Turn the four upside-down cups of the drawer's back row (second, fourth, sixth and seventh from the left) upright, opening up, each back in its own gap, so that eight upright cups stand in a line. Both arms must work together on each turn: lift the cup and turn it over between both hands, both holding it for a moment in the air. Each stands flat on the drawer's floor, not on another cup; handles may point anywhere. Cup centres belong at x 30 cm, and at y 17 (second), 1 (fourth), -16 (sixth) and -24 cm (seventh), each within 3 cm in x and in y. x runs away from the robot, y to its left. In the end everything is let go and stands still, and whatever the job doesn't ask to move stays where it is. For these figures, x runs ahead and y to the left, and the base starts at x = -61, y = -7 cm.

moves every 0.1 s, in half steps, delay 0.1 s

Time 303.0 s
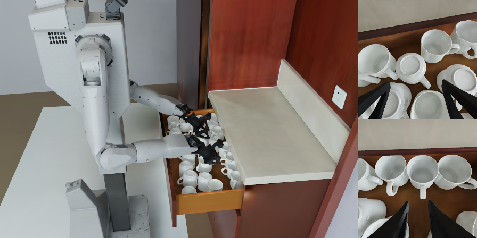C534 R548798597572567518511515402038e411750545 L549807656569572495490503401080e412751705 E500547

R424422566559502497500 L541520507
R432414571563502495500 L524504503
R433410573563502493500e406502548 L510496497
R439420561557504494500e413500552 L505492494
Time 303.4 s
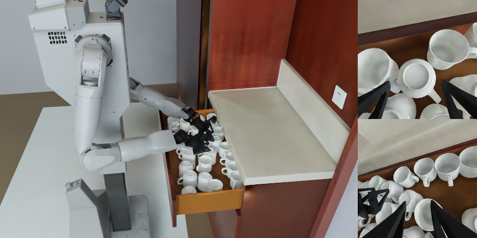C534 R538782609575552541512550414039e396750548 L552810658569572496491504401080e417751703 E500547

R443432554551504498500 L503494494
R457450543536502498500 L502494496
R471460525526502499500 L502494500
R487480509512502499500 L502494500
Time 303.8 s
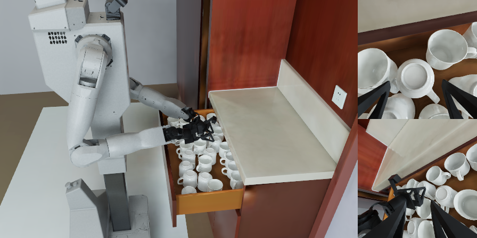C534 R529772618576537553512573432039e385750555 L552810657570572496490503401080e417751703 E500547

R496492500 L502496500
hold
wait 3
L504502498498506500500
L510508499498512500500
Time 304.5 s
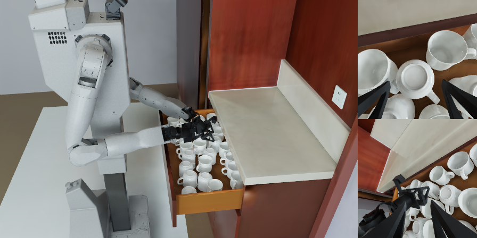C534 R528771618577536553512574434039e383750556 L553809655570571493488502401080e418750704 E500547

L516510504500510500500
L516512516502506500500
L513508512502506500500
L509508505
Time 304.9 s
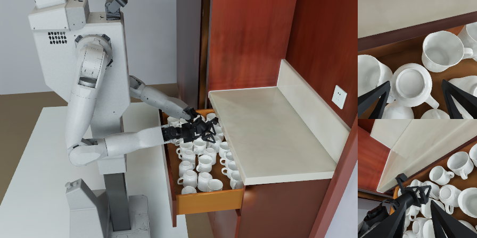C534 R528771618577536553512574434039e383750556 L555812655569571488482502402080e421749705 E500547

L509510505
L509510505
L506508505
L504502500500500500460
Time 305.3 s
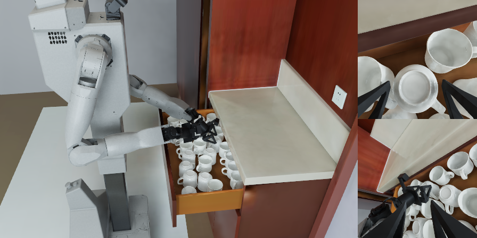C534 R528771618577536553512574434039e383750556 L557814657569571489481502402073e423749706 E500547

L500498498500500500460
L500498498500500500460
L500498498500500500460
L500498498500500500460
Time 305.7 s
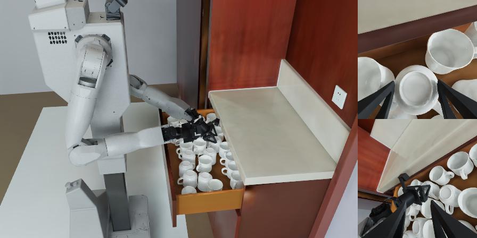C534 R528771618577536553512574434039e383750556 L557814657569571489481502402066e423749705 E500547

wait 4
L497486492500496496490
L494474485503492494490
L488460483501488490490
L486450480497488490490
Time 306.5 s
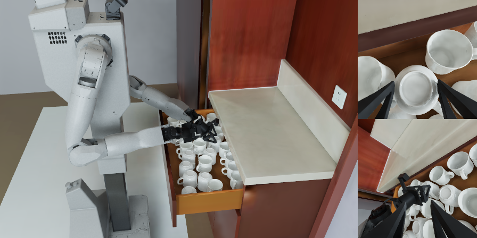C534 R528771618577536553512574434039e383750556 L556812655571570493486505401066e421750704 E500547

L489444489495488487490
L490444497495490487490
L490442501493492487490
L486444502493494487490
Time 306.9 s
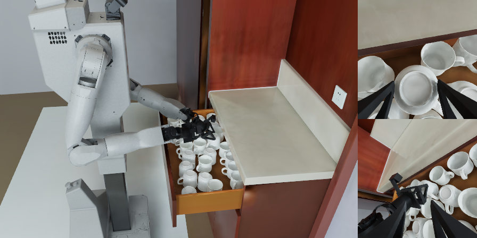C534 R528771618577536553512574434039e383750556 L553801652577563496493501400066e414751702 E500547

L481448506494498485490
L477450509494500485490
L470452515493502487490
L466452514491504487490
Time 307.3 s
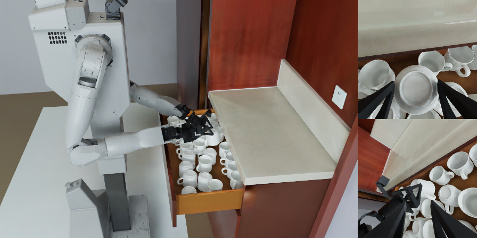C534 R528771618577536553512574434039e383750556 L548793653582557493493498400066e407752706 E500547

R494498503508500503500 L452446511484512484490
R489496507515498506500 L440442511478516483490e423488554
R477496511529496511500 L452450517466520484490e433484555
R468496518538494516500 L466464514453524489490
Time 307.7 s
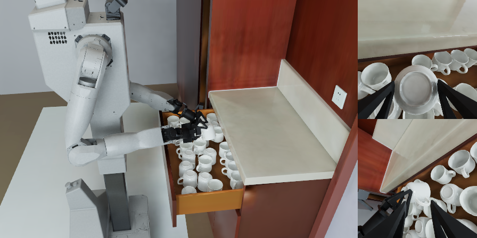C534 R527770619575532557510581442039e381749557 L539783653586544474481482404066e397750715 E500547

R457498523548494520500 L476468513447526490490
R451498527554492522500 L487456523447524488490
R447500526558492525500 L485458522447524488490
R447504524558492525500 L482462518447526490490
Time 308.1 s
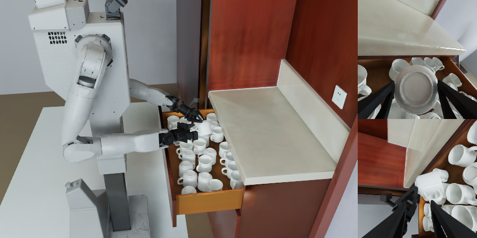C534 R518767624568518571499597477039e375749562 L535776654579522443460448425066e391748722 E500547

R449502524558494523500 L482460520447526490490
R451500527556492523500 L479458522447524490490e503500494
R473498539546494519500e496496504 L485458524451520490490e505502489
R496496550534496516500e519504496 L488462521457518493490
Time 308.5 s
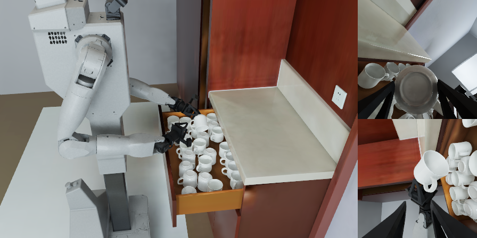C534 R509767629564498577484597516039e371748567 L531769658568491427445428457066e391747724 E500547

R515496548515496508500 L489472511468516494490
R533490532 L497474512476512495490
R524492519e529506493 L503478508486504496490
R511494511e516502488 L506482505
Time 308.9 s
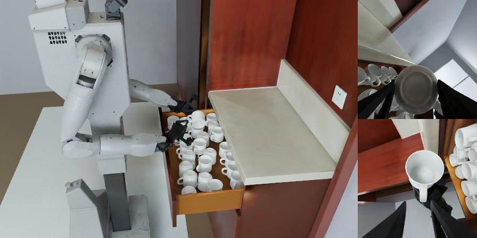C534 R512766636563494577481595523039e374749567 L528767659561478424441423475066e393747722 E500547

R500500504 L504484502
R503502494 L502484502
L502484504
L502486504
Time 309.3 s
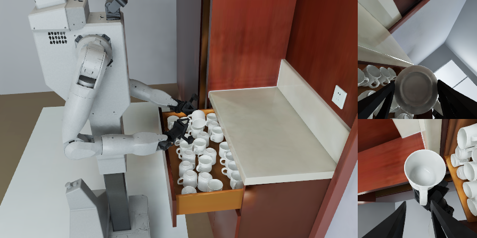C534 R513766637562494578481596523039e376749567 L528766659561477424441424475066e393748722 E500547

L502492502
L500496500
L500496500
L500496500
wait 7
R503498508502498502500
R510500517501496506500
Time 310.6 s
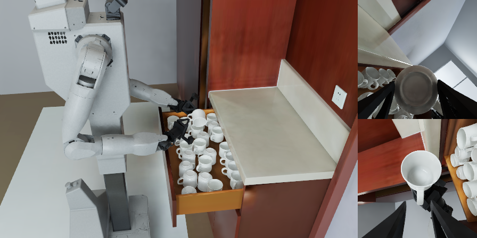C534 R513767637562494578480595523039e376750567 L529765659561476425440424476066e393748722 E500547

R512500519501496506492
R514492520502498502492e526502483
R512492517502498500495e525502477
R507498511
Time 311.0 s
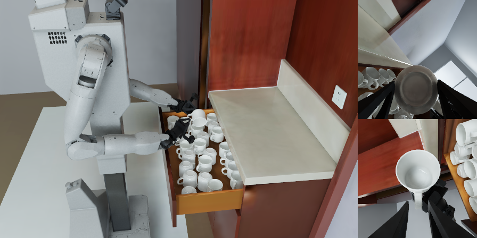C534 R513767643560495580476594524031e379750566 L529765659561476425440424476066e393748722 E500547

R514498500498500500495
R511494509500500500495
R513492514
R509496509e514500487
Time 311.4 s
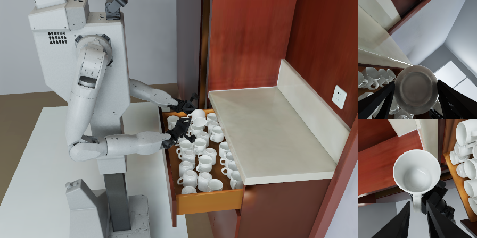C534 R516767642560496580476594523026e381751565 L529765659561476425440424476066e393748722 E500547

R503496506e510498485
R500494504
R505496494
R502494498
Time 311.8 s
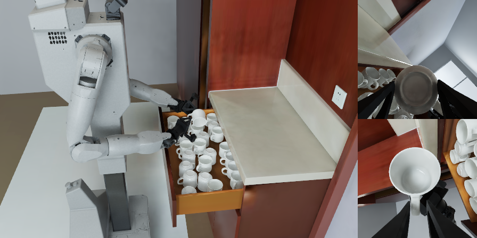C534 R516768644560496580475594523026e383751564 L529765659561476425440424476066e393748722 E500547

R502494502
R502496502
R500496500
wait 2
R500498500500500500474
R500498500500500500474
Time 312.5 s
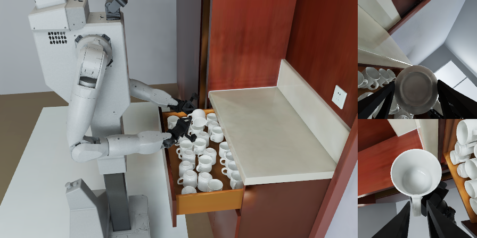C534 R516767643560496580476594523012e383751564 L529765659561476425440424475066e393748722 E500547

R500498500500500500488
R500498500500500500491 L500496500
R500498500500500500491
R500496500500500500491
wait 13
L500496500500500500516
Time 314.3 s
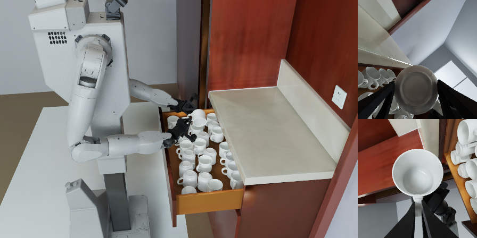C534 R516767643560495580476594524009e383751564 L529766659561476425440424476066e393748722 E500547

L500498500500500500516
L500498500500500500514
hold
R500494500 L498506498
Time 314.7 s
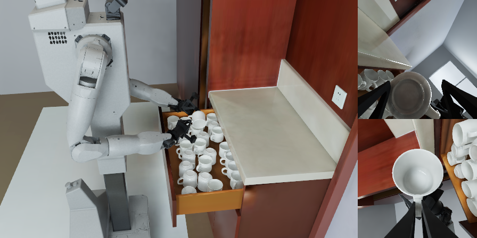C534 R516770643560499580474594521009e383751564 L529764659561475425439424476080e394748722 E500547

R502486502 L498506498
R502488502 L498504500
R500490500
R500492500
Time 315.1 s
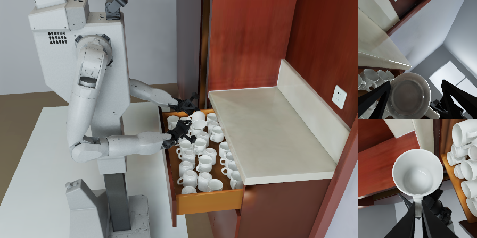C534 R516769643560497580475594522009e383751564 L529764659561475425439424476080e393747723 E500547

R500494500 L494500513
L489498529
R502502504492502497491 L484506551510496503500
R503506506487502494491 L484514567516494504500
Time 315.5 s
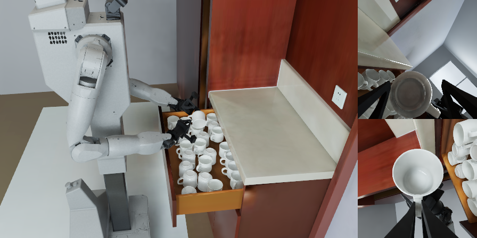C534 R516769643561498580475595521009e383751563 L528764664562476425440424474080e392746725 E500547

R505512511475502491491 L497532558533484508500
R507516513465504486491 L513548546549476514500
R510522515454506481491 L514544536553476512500
R514526516450506480491 L514540536553476512500
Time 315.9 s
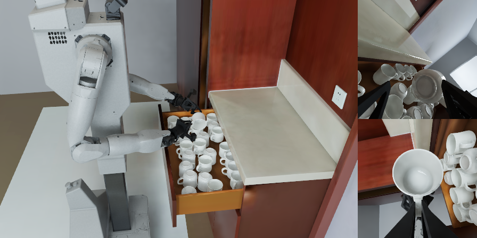C534 R517774646563512577485599497009e384751562 L530774675574505433453433443080e387743732 E500547

R514526516446506480491 L513540542553476512500e483492506
R517524512444506477491 L511540542553476512500e488496501
R519520510444506475491 L511540544551474512500
R521520508446508476491 L510536537551476512500
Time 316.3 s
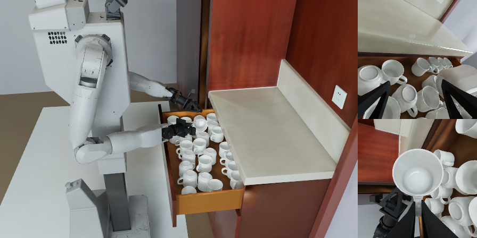C534 R518781649568531566499591458009e387752561 L534783685583535457472459413080e385742734 E500547

R521518506446508476491e521502510 L510530537545478511500
R521520506444508477491 L510522533539482511500
R521520506444510477491 L511510525530486505500
R521516510446508476491 L510504515520492504500
